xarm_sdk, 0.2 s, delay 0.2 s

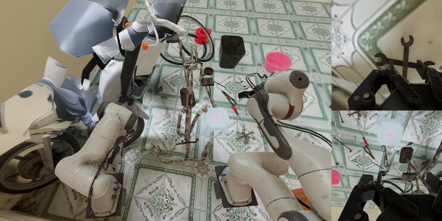R 346 -448 693, 45 1 -89, -1 100 1, 87. L 210 471 28, -3 -5 -100, -61 79 -1, 50. Camera -167 18 1434, 53 -2 -85, -7 -100 -2
right.set_servo_cartesian([346.1, -447.5, 692.6, 179.4, 26.7, -179.7])
right.set_gripper_position(844)
left.set_servo_cartesian([209.7, 470.6, 28.3, -179.2, -3.1, -142.3])
left.set_gripper_position(490)

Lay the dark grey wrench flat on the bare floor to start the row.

right.set_gripper_position(850)
left.set_servo_cartesian([204.4, 472.7, 9.0, -180.2, -3.5, -142.1])
left.set_gripper_position(444)
